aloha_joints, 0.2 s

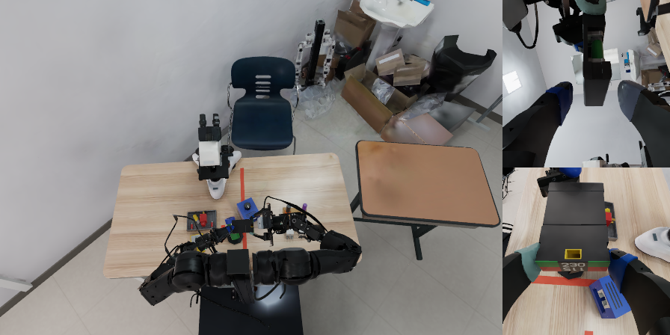R joints 26 64 -54 114 24 35 13, 211 -31 238, 11 88 -45, 96 1 27, 54. L joints 10 -47 31 97 64 43 -33, 207 44 236, 39 -91 12, 26 -1 -97, 39. Camera -182 -38 1380, 51 0 -86, -4 -100 -2
[0.168, -0.819, 0.541, 1.695, 1.117, 0.759, -0.582, 0.39, 0.461, 1.111, -0.943, 1.990, 0.414, 0.614, 0.230, 0.54]

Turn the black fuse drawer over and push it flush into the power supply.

[0.168, -0.819, 0.541, 1.695, 1.117, 0.759, -0.582, 0.42, 0.461, 1.111, -0.943, 1.990, 0.414, 0.614, 0.232, 0.13]
